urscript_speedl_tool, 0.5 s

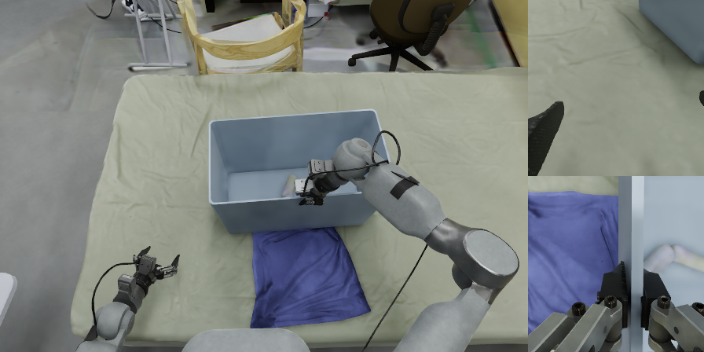R 95 1057 472, -34 94 5, -8 -8 99, 10. L -360 1197 361, 21 56 80, 96 2 -27, 100. Camera 1352, -2 88 47, 100 2 0

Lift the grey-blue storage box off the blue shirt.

speedl(in_tool([0.001, 0.008, -0.005, 0.04, 0.00, 0.02]), a=5) # right
rq_move(255) # right
speedl(in_tool([-0.003, 0.017, 0.008, 0.01, -0.05, -0.02]), a=5) # left
rq_move(12) # left
